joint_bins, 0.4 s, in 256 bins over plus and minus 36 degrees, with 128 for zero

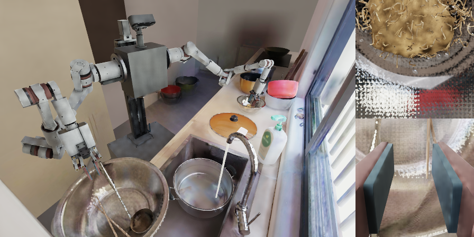R joints 155 -47 -93 -93 49 141 7, 476 -536 195, 24 1 -97, 0 -100 -1, 25. L joints -125 -48 102 -88 -55 122 -58, 486 621 53, -13 -11 -99, 71 -71 -1, 77. Camera 979 -579 713, -61 55 -56, 67 74 0

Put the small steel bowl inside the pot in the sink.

128 128 128 128 128 128 128 81 120 128 128 128 125 135 125 255
